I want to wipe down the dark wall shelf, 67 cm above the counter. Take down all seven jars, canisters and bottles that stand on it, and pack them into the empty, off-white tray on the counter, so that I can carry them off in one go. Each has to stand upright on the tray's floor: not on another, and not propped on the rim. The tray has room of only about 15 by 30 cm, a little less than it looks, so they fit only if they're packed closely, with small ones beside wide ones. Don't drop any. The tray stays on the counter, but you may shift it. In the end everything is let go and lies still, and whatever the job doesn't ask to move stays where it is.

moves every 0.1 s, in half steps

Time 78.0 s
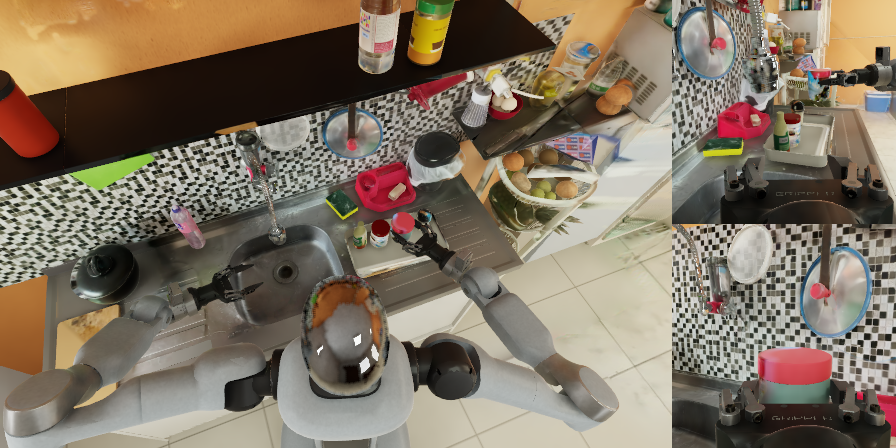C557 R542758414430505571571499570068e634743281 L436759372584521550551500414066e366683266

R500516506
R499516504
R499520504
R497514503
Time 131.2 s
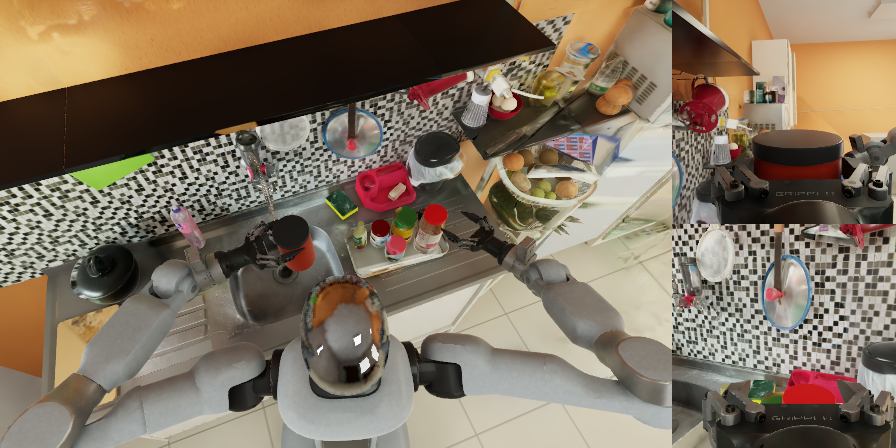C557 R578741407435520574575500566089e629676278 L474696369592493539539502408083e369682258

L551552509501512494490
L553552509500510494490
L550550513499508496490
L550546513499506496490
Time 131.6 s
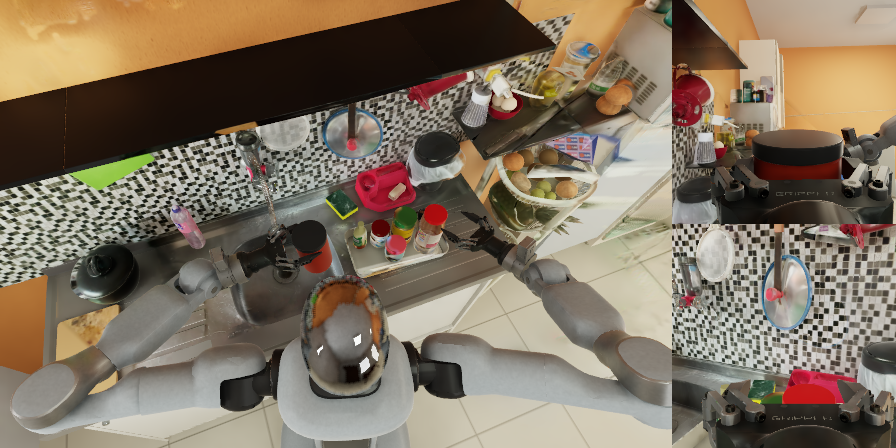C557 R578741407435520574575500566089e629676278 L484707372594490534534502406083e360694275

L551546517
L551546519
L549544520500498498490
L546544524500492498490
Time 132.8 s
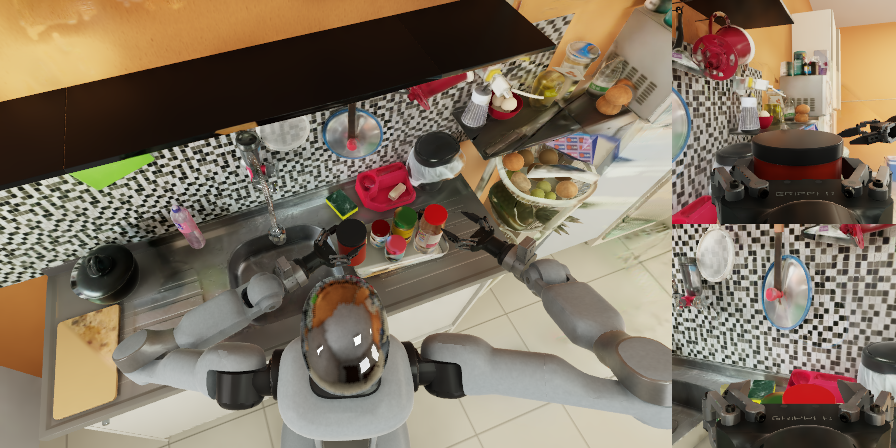C557 R578741407435520574575500566089e629676278 L510736393581495559559501419083e368755308

L543534533498480501490
L542534537498478501490
L542534539497478503490e582586537
L528516519500490502490
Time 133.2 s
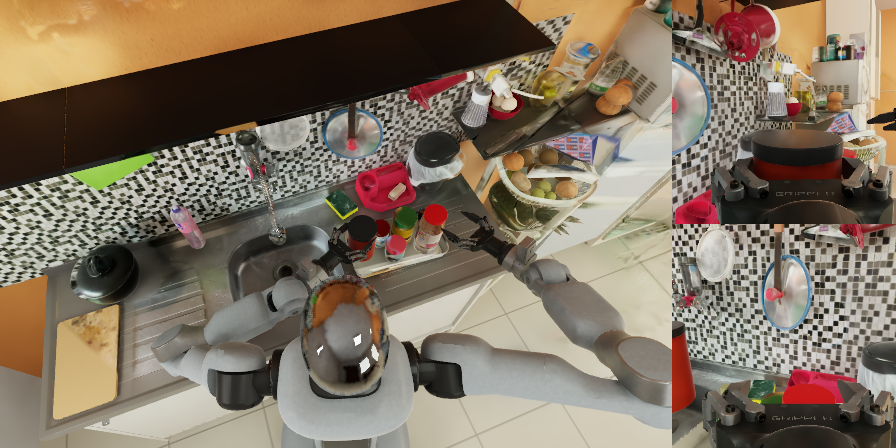C557 R578741407435520574575500566089e629676278 L517743401571498570570500429083e382771317

L523514516500492500490
L523518524500488500490
L527520523498490500490
L516508512
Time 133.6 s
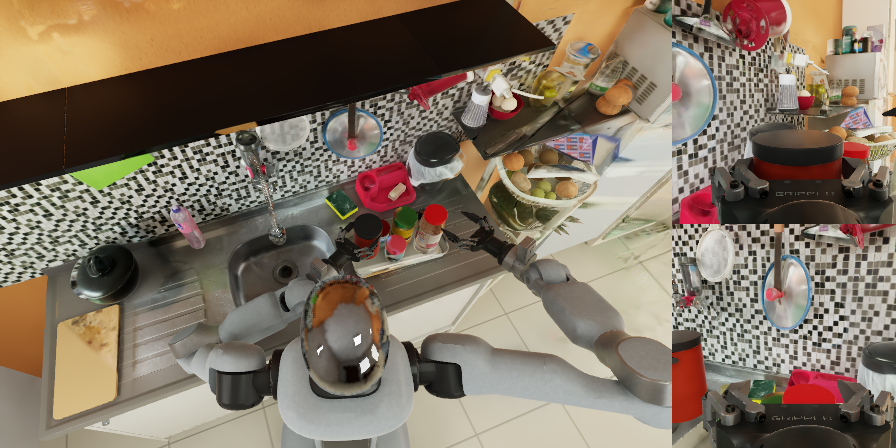C557 R578741407435520574575500566089e629676278 L521748406566500575575500434083e390777320

L512504509502496500490
L514502510502494500490
L514504510
L513502507502496500490
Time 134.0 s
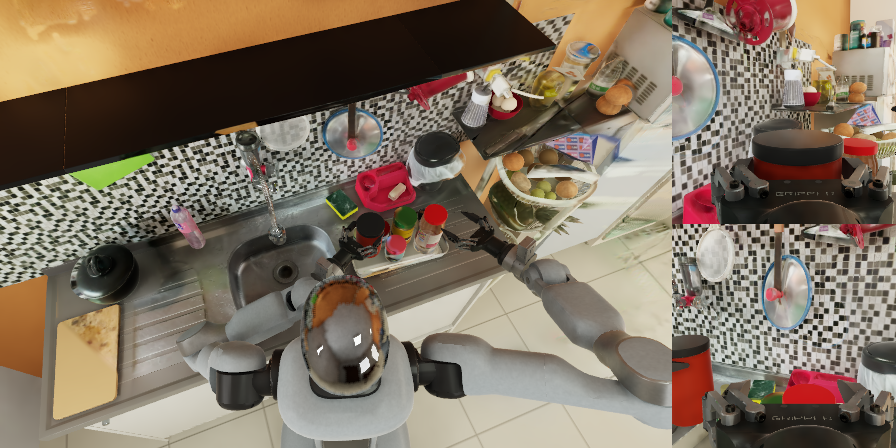C557 R578741407435520574575500566089e629676278 L523750409563500577577500437083e393780321

L509500506
L512498503
L509496504502498500490
L512496503
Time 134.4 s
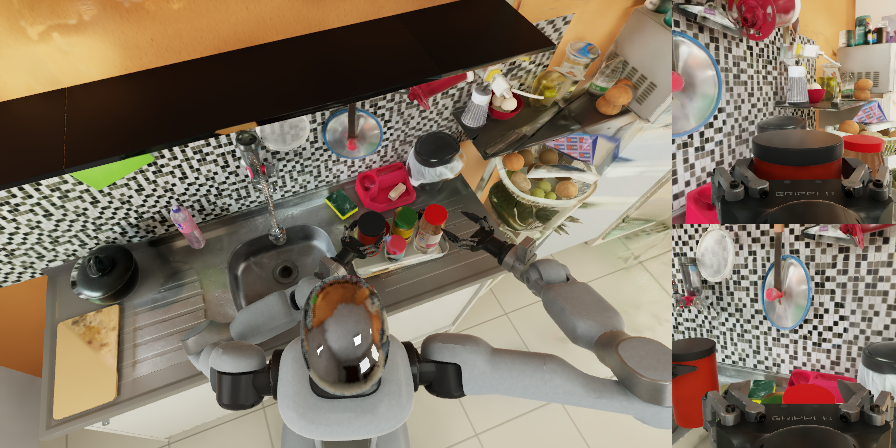C557 R578741407435520574575500566089e629676278 L524752411562501579579500438083e396781322

L510496502502498499490
L506494501
L505490497
L503490495
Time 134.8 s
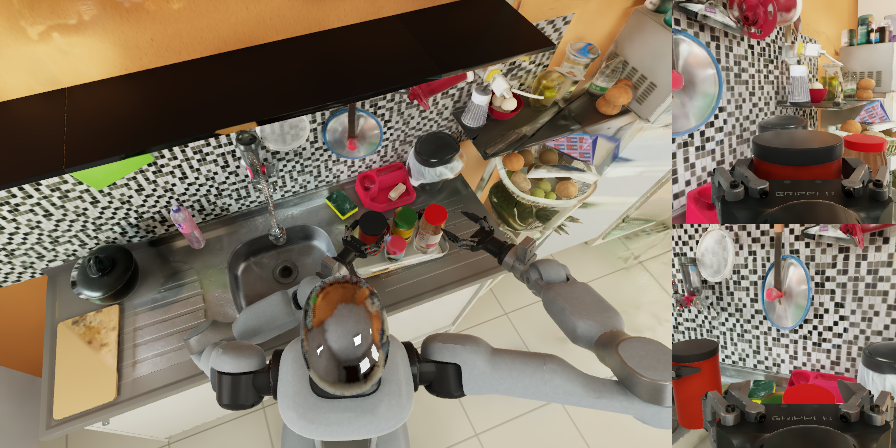C557 R578741407435520574575500566089e629676278 L525752412561501579579500439083e397782323

L503490495
L503490495
L503492495
L501494496
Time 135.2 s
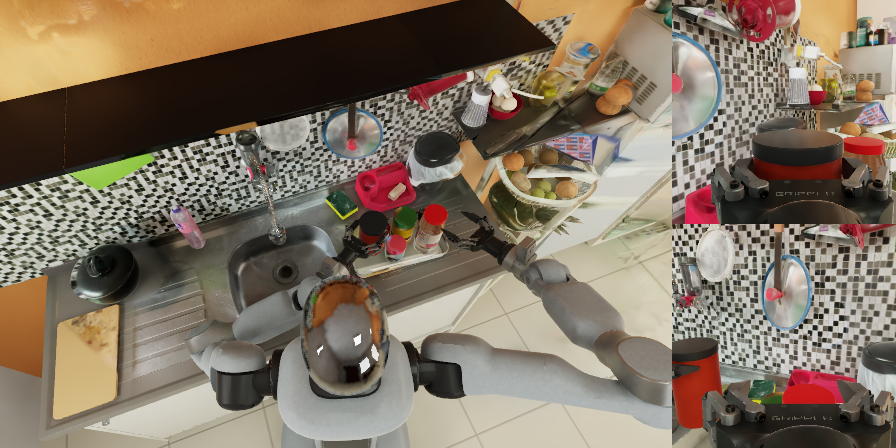C557 R578741407435520574575500566089e629676278 L525751411561500579579501439083e397782323

hold
hold
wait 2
L502522500
L504544501
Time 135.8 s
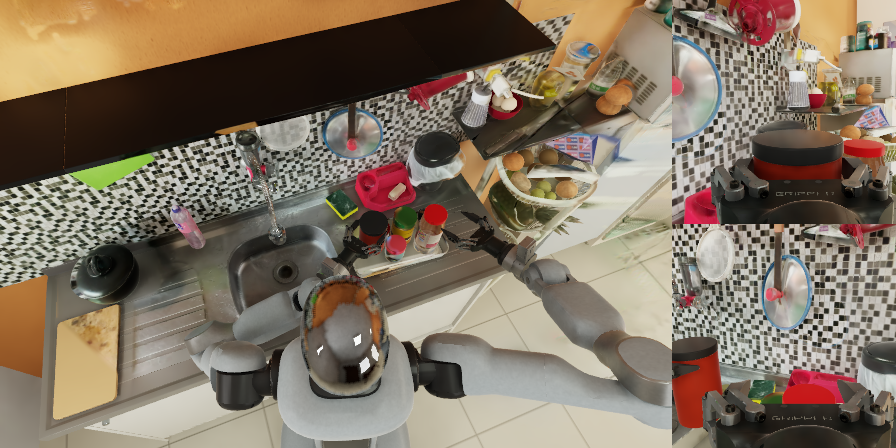C557 R578741407435520574575500566089e629676278 L526752411561499579579500439083e397782322

L503568503
L500572506
L502568515e505512479
L504562524e514516485
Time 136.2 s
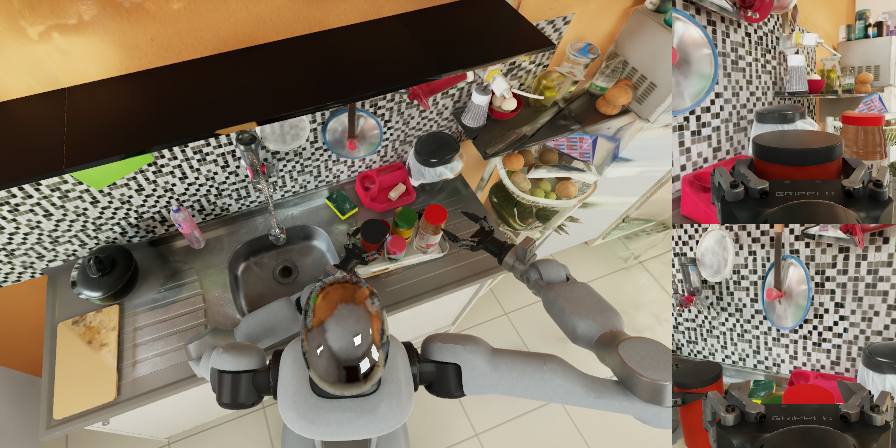C557 R578741407435520574575500566089e629676278 L527765412562499579579501438083e397783318

L503554521
L499548512
L501536504
L502530499
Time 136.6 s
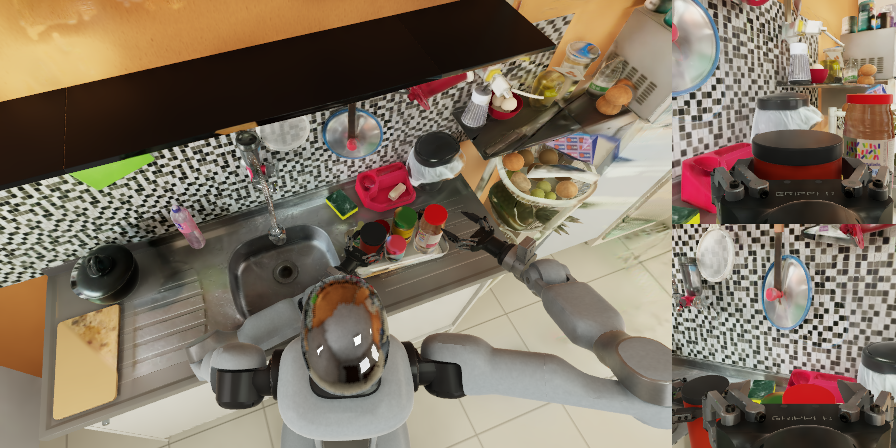C557 R578741407435520574575500566089e629676278 L527772414561499579579501439083e398785316

L500526498
L501528496
L499522498
L499518498
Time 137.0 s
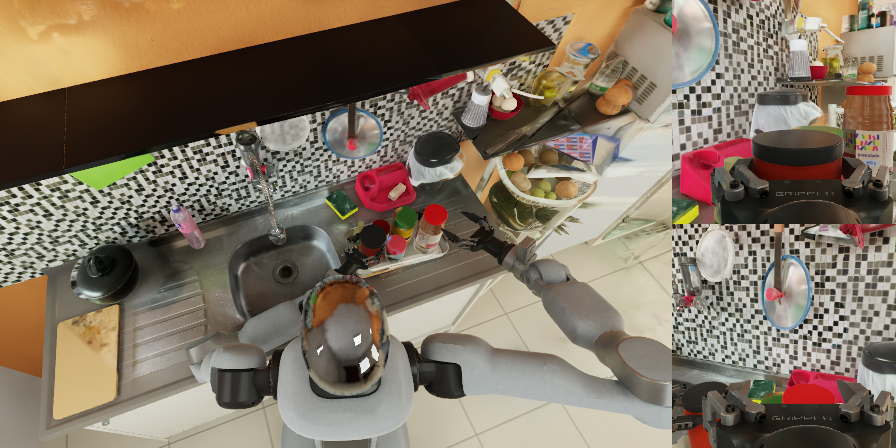C557 R578741407435520574575500566089e629676278 L527776414561499579579500439083e398785315

L499518498
L499518498e503506488
L499518498e503506486
L498516501
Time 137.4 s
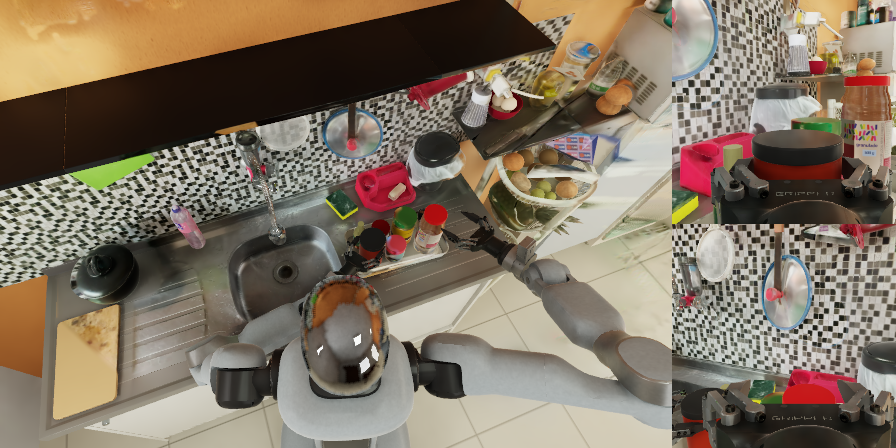C557 R578741407435520574575500566089e629676278 L526779413561500579579501439083e398786313

L500508502
L500504502
L500504500
L500504500
L500504502
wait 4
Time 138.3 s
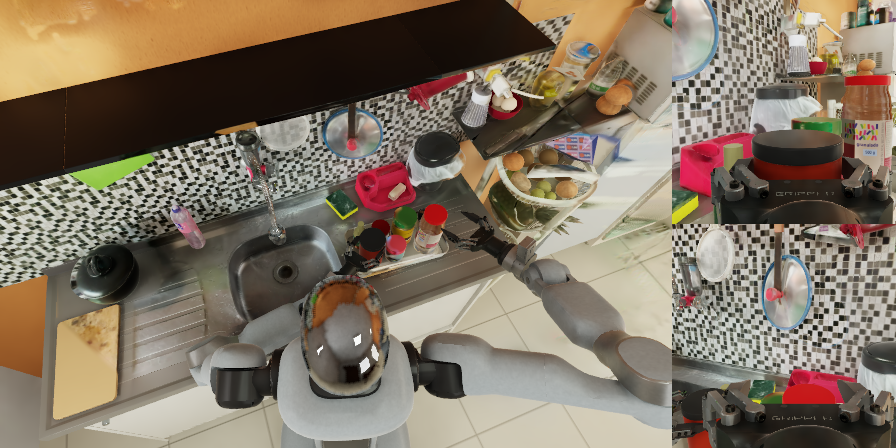C557 R578741407435520574575500566089e629676278 L526780413561499579579501439083e398786313

L500502500498498500514
L500502500498498500514
L500502498500500502511
hold
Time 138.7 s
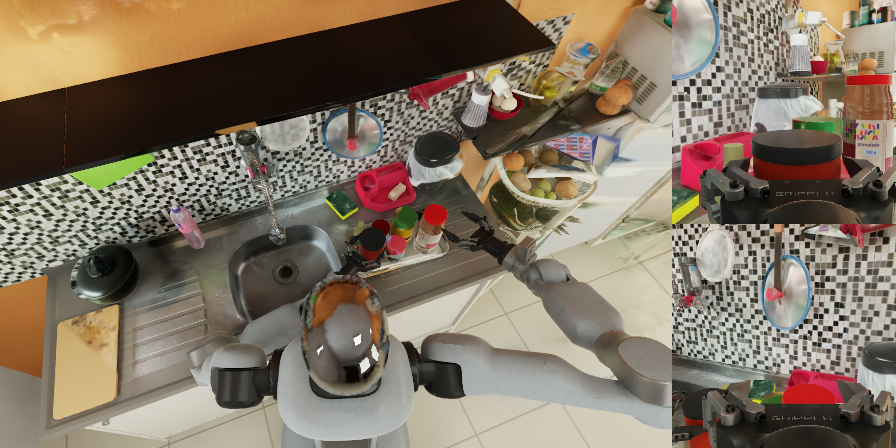C557 R578741407435520574575500566089e629676278 L527780413561500579579500439096e398786313

hold
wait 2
L492480490
L484456482502502499500
L473424467500502498500
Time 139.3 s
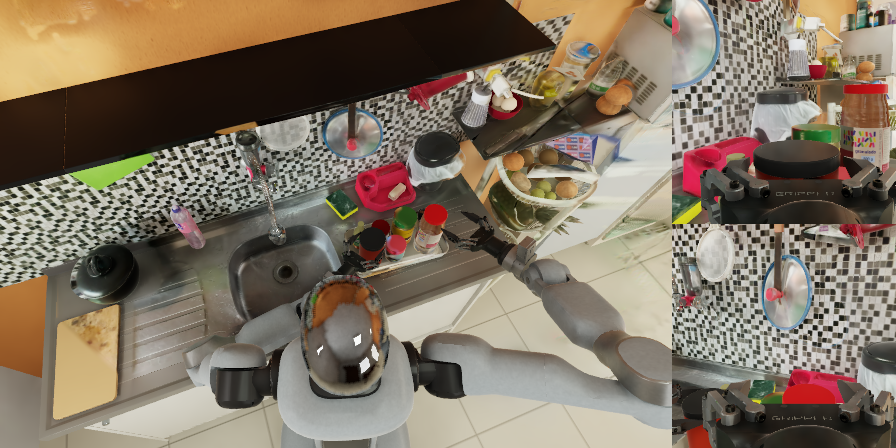C557 R578741407435520574575500566089e629676278 L524775411561500579579501439096e395785312

L467412457498500501500
L466398448493500504500e478490480
L463400443488500507500e486494488
L467412451490500508500
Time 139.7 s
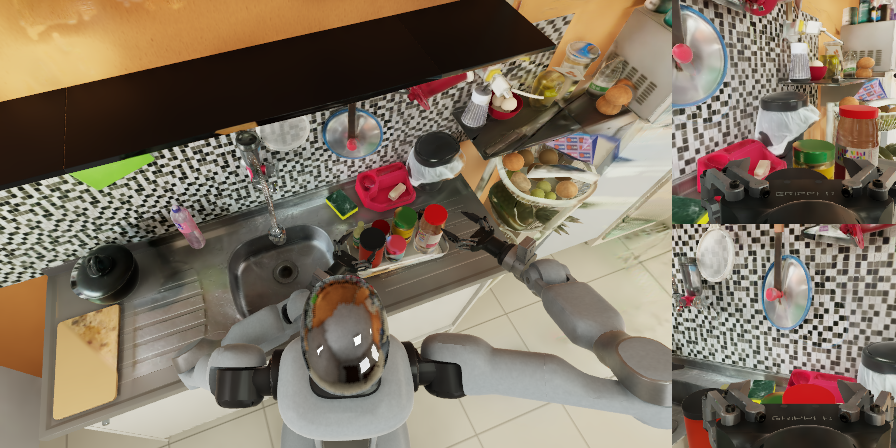C557 R578741407435520574575500566089e629676278 L517759402561510579579500439096e391782310

L475428461492502506500
L486460480
L495478495e493490513
Le493490511
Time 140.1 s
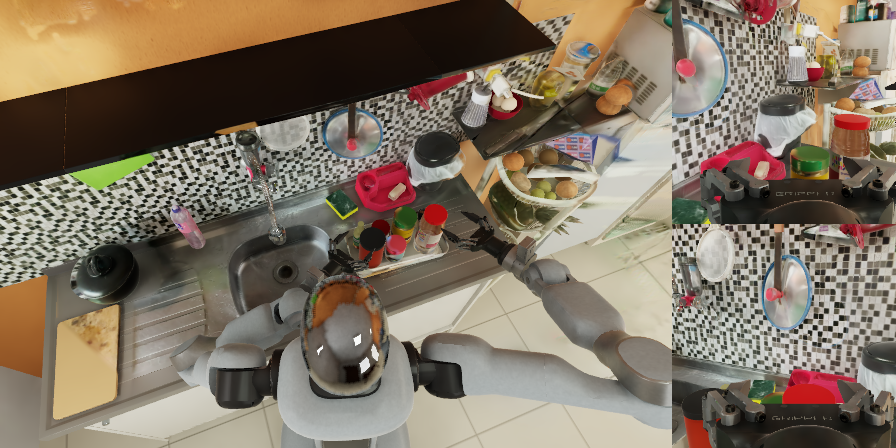C557 R578741407435520574575500566089e629676278 L514752398561513578579500439096e390781312

hold
hold
hold
hold
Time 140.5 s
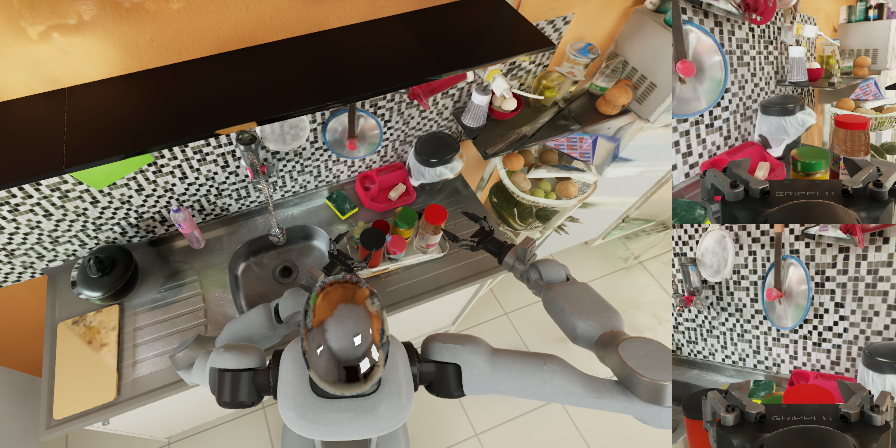C557 R578741407435520574575500566089e629676278 L514752398561513578579501438096e390781312

hold
hold
hold
hold
